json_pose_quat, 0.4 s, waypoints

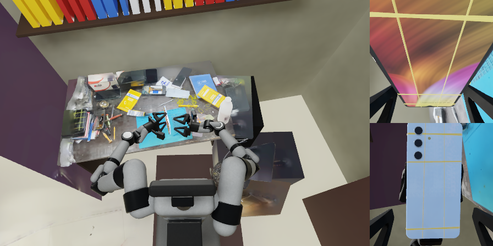R 452 51 120, 20 98 -2, -19 2 -98, 89. L 494 114 111, 60 -78 -19, -23 6 -97, 75. Camera -117 -20 1213, 47 2 -88, -1 -100 -2
{"right": {"position": [0.452, 0.051, 0.120], "rotation": [0.700, -0.701, 0.139, -0.007], "gripper": 0.089}, "left": {"position": [0.494, 0.114, 0.111], "rotation": [0.159, -0.299, 0.712, -0.615], "gripper": 0.075}}

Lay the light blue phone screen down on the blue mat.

{"right": {"position": [0.456, 0.052, 0.116], "rotation": [0.709, -0.683, 0.177, -0.008]}, "left": {"position": [0.495, 0.115, 0.111], "rotation": [0.158, -0.300, 0.714, -0.612], "gripper": 0.035}}
